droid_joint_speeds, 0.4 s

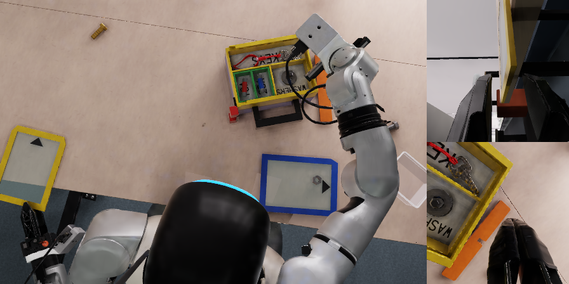R joints -90 -37 66 38 28 47 43, 431 -98 105, 46 21 -86, 83 -46 33, 0. L joints 45 15 26 36 61 -29 70, -25 372 2, 79 61 -3, -2 -2 -100, 27. Camera 56 7 920, 17 6 -98, 30 -95 0

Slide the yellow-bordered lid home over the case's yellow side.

[0.00, 0.00, 0.00, 0.00, 0.00, 0.00, 0.00, 1.00, -0.05, 0.04, 0.02, -0.02, -0.04, 0.02, -0.09, 0.68]
